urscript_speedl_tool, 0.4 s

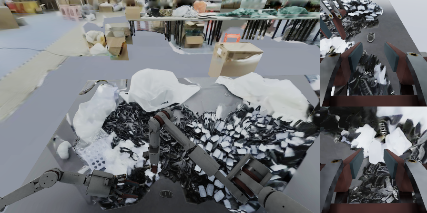R -21 728 378, 0 100 0, 6 0 100, 39. L -105 701 259, 87 48 1, 2 -1 -100, 42. Base. Camera 785, 0 65 76, 100 -1 0

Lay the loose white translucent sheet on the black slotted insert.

speedl(in_tool([-0.003, 0.003, 0.003, 0.00, -0.01, 0.00]), a=5) # right
rq_move(123) # right
speedl(in_tool([-0.002, 0.003, -0.018, 0.00, -0.01, 0.01]), a=5) # left
rq_move(113) # left
set_base([0.000, 0.000, 0.000])
